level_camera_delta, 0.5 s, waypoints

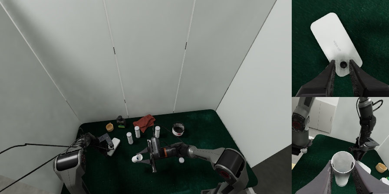R -59 742 270, -97 21 -10, -16 -31 94, 31. L -298 917 400, 28 94 20, 60 -1 -80, 25. Camera 975, -2 71 70, 100 3 0

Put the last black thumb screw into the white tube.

R499500499500500500469 L502506498501498500475
